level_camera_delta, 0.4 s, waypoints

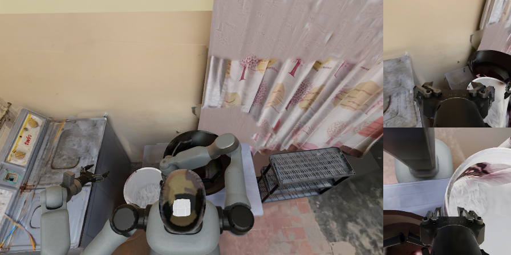R -134 1374 431, -12 98 -16, -99 -10 10, 43. L -473 1113 480, 31 60 74, 92 -1 -38, 102. Camera 1560, 2 83 56, 100 -2 0

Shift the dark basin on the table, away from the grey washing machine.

R520443512502501502511
